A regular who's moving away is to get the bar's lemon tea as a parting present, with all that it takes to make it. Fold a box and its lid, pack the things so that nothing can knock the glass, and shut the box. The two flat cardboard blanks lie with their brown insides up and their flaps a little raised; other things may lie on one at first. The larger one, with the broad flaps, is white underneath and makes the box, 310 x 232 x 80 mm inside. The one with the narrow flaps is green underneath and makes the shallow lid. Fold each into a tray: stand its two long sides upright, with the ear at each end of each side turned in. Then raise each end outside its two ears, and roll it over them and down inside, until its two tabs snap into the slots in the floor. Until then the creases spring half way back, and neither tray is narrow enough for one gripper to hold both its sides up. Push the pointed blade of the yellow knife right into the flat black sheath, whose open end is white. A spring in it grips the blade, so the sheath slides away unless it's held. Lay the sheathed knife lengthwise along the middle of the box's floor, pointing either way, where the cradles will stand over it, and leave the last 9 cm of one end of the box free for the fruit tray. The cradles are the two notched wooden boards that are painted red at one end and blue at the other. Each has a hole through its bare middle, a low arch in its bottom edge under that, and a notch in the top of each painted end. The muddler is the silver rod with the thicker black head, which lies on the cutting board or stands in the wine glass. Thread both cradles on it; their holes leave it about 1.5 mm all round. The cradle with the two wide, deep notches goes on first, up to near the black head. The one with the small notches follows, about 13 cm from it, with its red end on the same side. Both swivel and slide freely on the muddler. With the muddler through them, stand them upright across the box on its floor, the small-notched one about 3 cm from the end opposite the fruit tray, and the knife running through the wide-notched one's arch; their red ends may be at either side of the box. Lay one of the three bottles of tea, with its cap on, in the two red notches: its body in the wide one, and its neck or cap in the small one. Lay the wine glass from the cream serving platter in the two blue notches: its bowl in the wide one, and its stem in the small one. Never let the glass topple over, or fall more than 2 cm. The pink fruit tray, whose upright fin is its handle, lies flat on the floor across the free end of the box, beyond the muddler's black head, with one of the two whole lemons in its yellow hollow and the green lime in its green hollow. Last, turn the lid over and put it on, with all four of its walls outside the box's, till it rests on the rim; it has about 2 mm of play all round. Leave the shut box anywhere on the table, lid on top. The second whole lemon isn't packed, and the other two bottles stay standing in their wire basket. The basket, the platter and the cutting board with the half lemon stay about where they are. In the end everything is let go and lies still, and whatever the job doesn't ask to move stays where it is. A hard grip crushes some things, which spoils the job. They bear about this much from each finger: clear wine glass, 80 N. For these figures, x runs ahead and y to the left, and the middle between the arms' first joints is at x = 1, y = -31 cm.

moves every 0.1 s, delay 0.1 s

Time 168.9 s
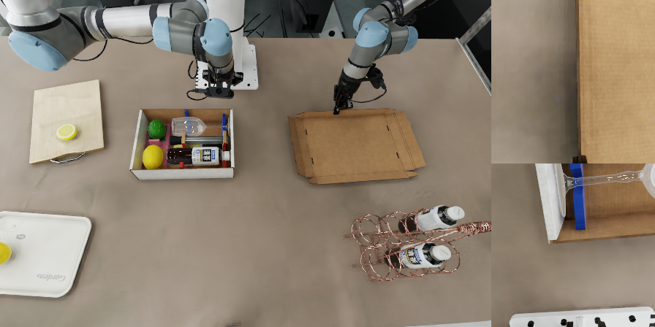C564 R487673413501592540400499504027 L593691401502599484509484402004

R571522528507493500500 L427499537508503501496
R557516523506494500500 L428500537508503501496
R538510516504496500500 L434500535506503501496
R523506510502497500500 L439501532505503501496
R511503505 L450501527503502500496
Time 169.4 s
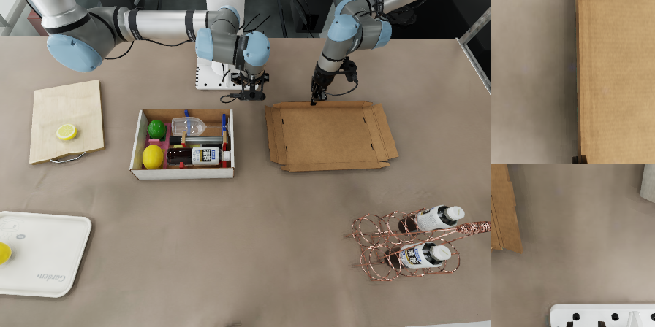C564 R507679421498589546400499497027 L571692411501600492506492401004

R502501501 L459502523501502500496
L473502516
L484501510
L492500506
L496500503
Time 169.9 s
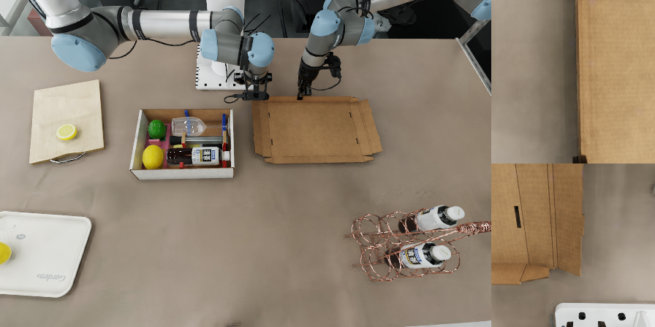C564 R509679422497588547400499496027 L560692417501600493504493400004

L498500502
L499500502
L499500502
hold
hold
hold
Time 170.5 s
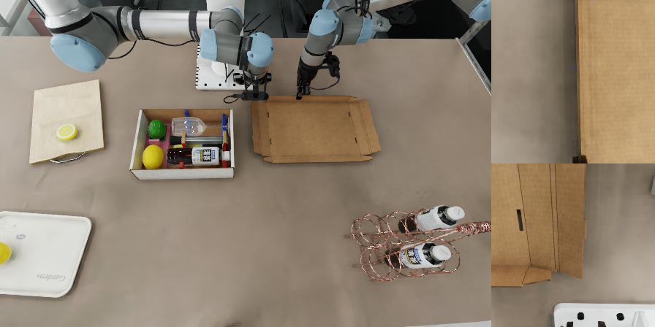C564 R508679421497588547400499495027 L559692418501600493504493400004

hold
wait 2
R501504501500501500540 L500502500
R501509501500501500540 L500504500
R502524503500501500540 L500504500
R502539504500501500540 L500503500
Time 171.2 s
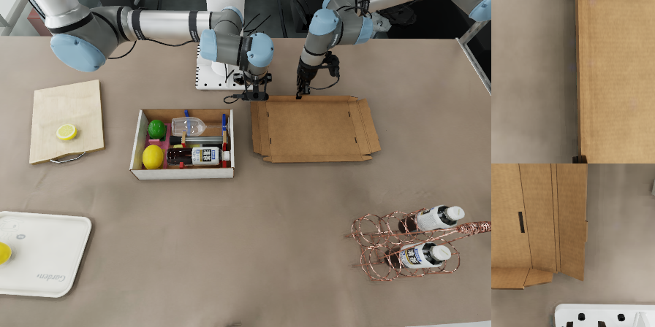C564 R509680421498588547400500496042 L559692418500600493504493400004

R503548506500500500538 L500503500
R503553506500500500523
R503542502500500500514
R502531498500500500514
R504519486
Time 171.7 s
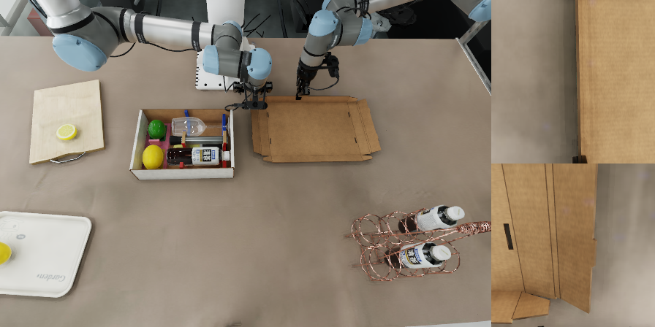C564 R510693422498589546400500497080 L559693418500600493504493400004

R506510476
R511505465498500499500
R513502458497500499500
R515502454490500497500
R515503453483500496500
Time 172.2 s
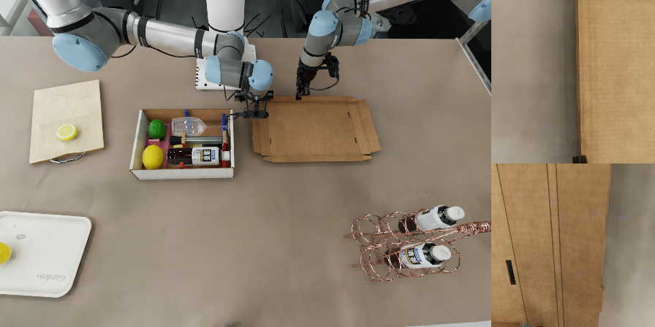C564 R511697414498589545400500497081 L559693418501600493504493400004

R516505445473501493500
R517506438466501491500
R520504441466502490500
R521503446469502490500
R523497458476502490500
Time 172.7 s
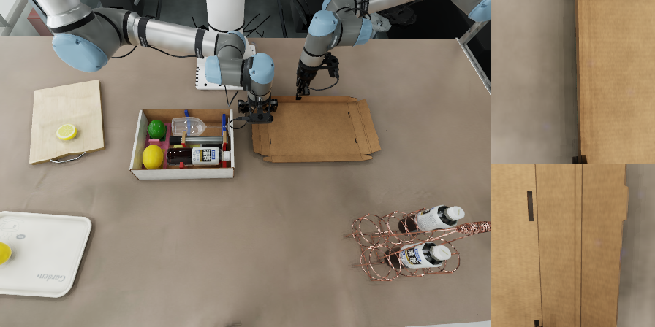C564 R516698397505598520400506497081 L559693418501600493504493400004

R524493468482502490500
R525486478488501491500
R526482484492501493500
R524481486496501496500
R523481487
